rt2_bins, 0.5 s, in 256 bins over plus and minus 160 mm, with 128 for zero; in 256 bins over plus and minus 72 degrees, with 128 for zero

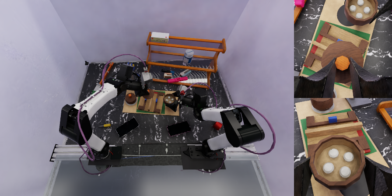R 305 -102 102, 43 88 -18, 90 -43 2, 80. L 321 36 180, 18 -82 -54, -98 -21 -1, 21. Camera -117 18 845, 51 3 -86, 0 -100 -4

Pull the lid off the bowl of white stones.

0 81 170 134 131 126 101 146 115 235 113 130 130 164 255
